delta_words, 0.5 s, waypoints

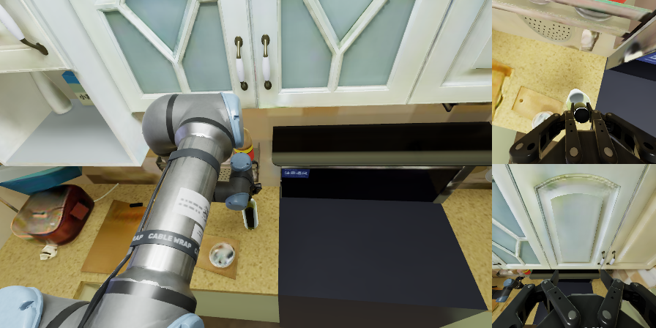R 560 98 321, 7 55 83, 100 0 -8, 88. L -101 992 650, -2 99 17, 99 0 16, 29. Camera 1292, -8 76 65, 99 11 0

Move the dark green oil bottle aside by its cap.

L down 35 close 29
